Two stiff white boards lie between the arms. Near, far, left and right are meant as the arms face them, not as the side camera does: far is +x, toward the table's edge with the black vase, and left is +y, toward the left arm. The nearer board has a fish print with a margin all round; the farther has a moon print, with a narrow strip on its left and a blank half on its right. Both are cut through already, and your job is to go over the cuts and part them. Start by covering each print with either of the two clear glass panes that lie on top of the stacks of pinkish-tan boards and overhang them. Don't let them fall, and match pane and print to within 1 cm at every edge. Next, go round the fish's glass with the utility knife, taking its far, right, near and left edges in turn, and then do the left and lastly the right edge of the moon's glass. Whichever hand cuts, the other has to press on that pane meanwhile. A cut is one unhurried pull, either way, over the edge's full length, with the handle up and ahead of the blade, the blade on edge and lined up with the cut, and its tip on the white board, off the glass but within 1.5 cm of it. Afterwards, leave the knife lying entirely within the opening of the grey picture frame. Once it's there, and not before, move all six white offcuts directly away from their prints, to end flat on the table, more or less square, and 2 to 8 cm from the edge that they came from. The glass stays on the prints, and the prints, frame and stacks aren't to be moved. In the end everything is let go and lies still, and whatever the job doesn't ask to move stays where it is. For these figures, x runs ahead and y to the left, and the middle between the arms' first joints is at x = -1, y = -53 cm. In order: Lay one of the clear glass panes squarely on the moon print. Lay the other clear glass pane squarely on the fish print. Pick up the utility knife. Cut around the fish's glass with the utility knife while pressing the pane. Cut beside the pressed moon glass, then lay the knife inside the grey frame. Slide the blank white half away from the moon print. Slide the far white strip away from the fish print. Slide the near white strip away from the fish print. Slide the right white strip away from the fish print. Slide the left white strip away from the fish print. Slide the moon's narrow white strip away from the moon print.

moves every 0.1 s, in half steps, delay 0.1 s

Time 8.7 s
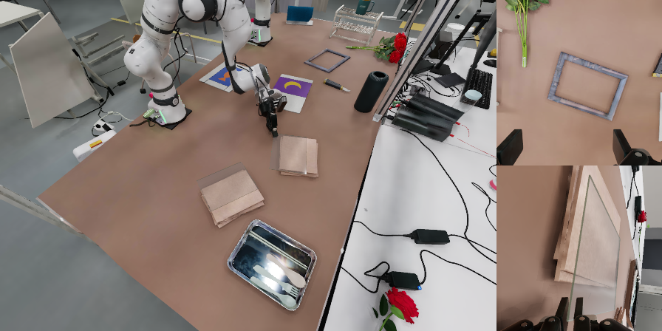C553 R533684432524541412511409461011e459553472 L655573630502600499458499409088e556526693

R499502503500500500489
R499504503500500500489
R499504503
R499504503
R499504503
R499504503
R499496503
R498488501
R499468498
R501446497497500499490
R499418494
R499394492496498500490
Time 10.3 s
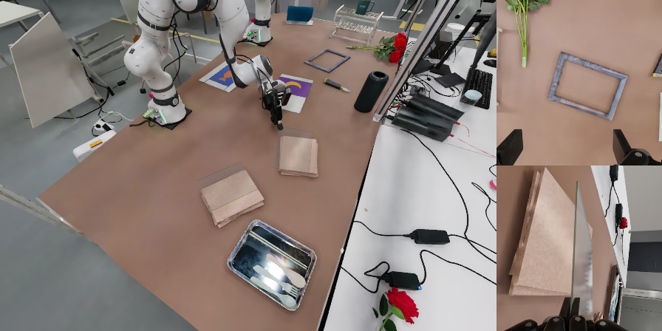C553 R539668430527536411509407465004e453547473 L655573630502600499458499409088e556526693

R480406563500478504500
R486426598502466504500
R492442626502454504500
R499450642499446503496
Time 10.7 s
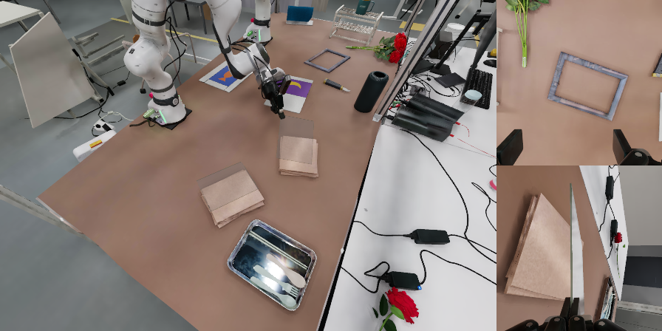C553 R540659440536538415514408465003e445540476 L655573630502600499458499409088e556526693

R500452646496442502496
R501454648496442500496
R501456648495442498496
R499456647496442495496
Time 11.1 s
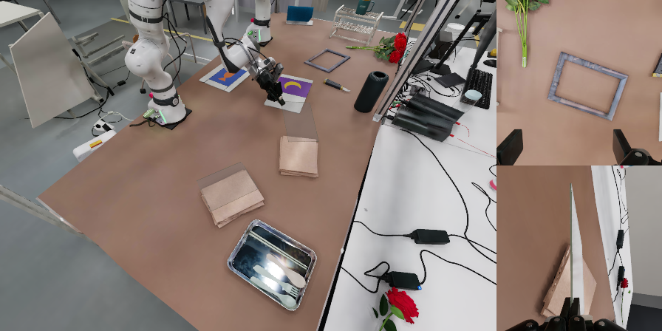C553 R543659465558541430526409469003e440536480 L655573630502600499458499409088e556526693

R497460648495442493496
R497462648494444492496
R494464651495444489496
R495468653494444487496
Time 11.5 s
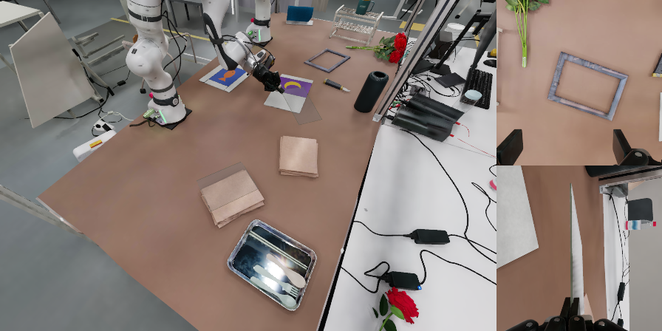C553 R545659489577540450534408479003e438535484 L655573630502600499458499409088e556526693

R494472656496444486496
R492480656495446485496
R492488656495446485496
R493498658497446484496
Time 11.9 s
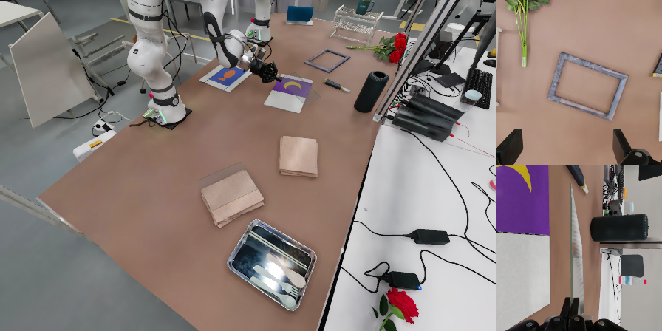C553 R545658515590535475534406491003e438536488 L655573630502600499458499409088e556526693

R495510629498456486496
R499520603499466487496
R506530559500482489496
R513536529500492491496
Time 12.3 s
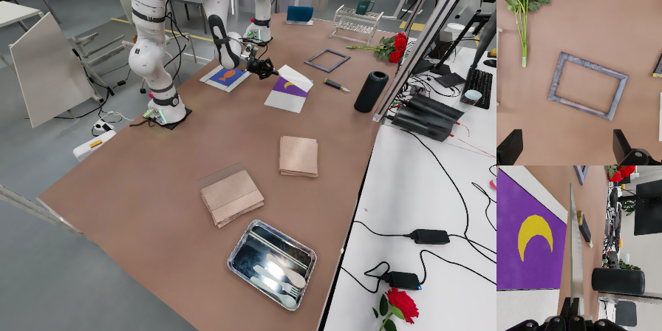C553 R543662535595531497531405499003e442539491 L655573630502600499458499409088e556526693

R515528509501498493496
R514518503501500493496
R514502498501500493496
R514488498501500493496
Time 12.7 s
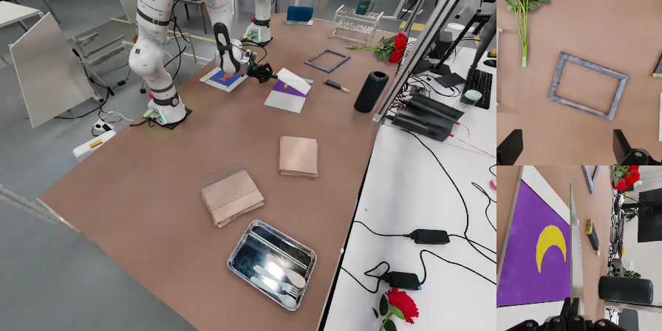C553 R543669538595531499531405500003e448543491 L655573630502600499458499409088e556526693

R514478496499500492496
R514474496499500492496
R511474495499498492496
R511476495499498492496
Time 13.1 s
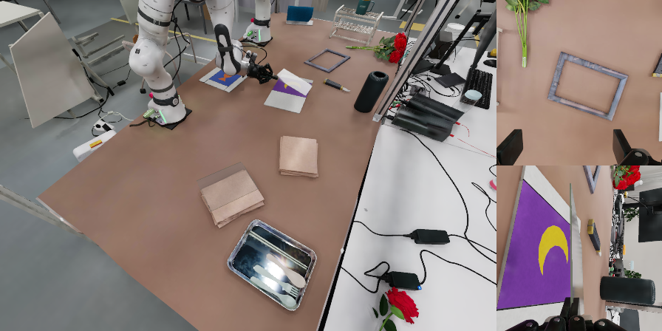C553 R543670538595531499531405499003e450545491 L655573630502600499458499409088e556526693

R507478495499500494496
R503482497
R500484500
R497486499
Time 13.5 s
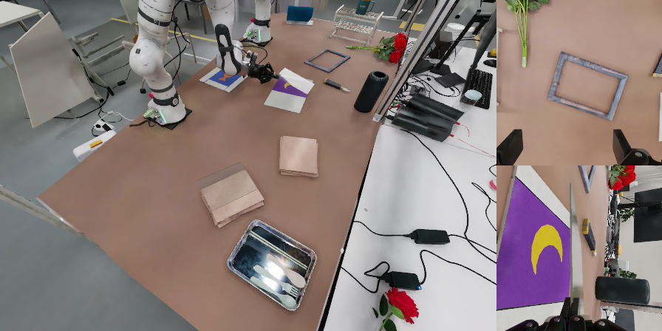C553 R545669538596528499528404500003e450545492 L655573630502600499458499409088e556526693

R498488496
R498490495
R496494495
R494500496
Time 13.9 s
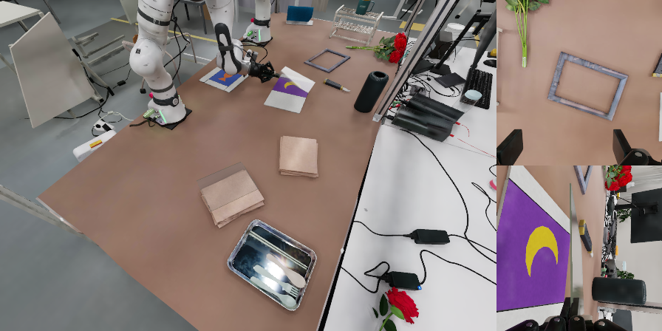C553 R545667538596527500527404500003e449544492 L655573630502600499458499409088e556526693

R491504495
R491506495
R494504496
R497500497
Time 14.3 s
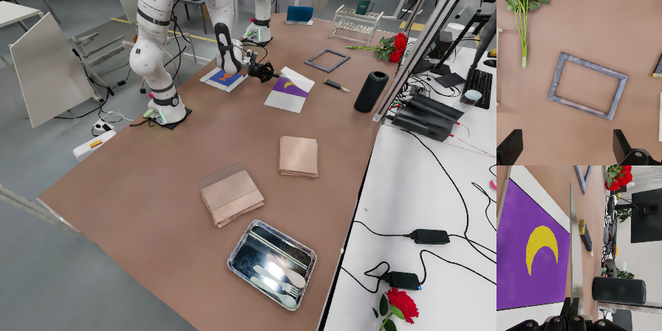C553 R545667538596527500527404500003e449544492 L655573630502600499458499409088e556526693

hold
hold
hold
hold
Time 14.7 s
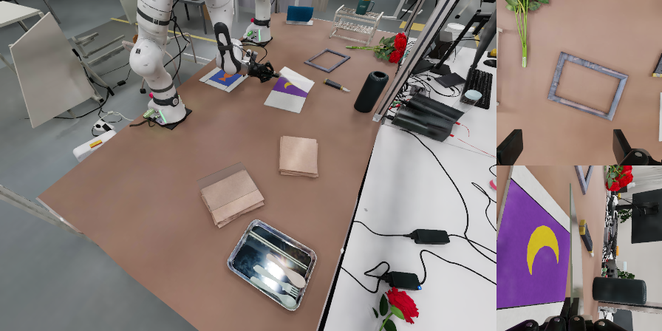C553 R545667538596528500528404500003e448543492 L655573630502600499458499409088e556526693

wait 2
R497506499
R497510499500498500496
R495520502500496500496
R492530508500492500496
R491538510501490502496
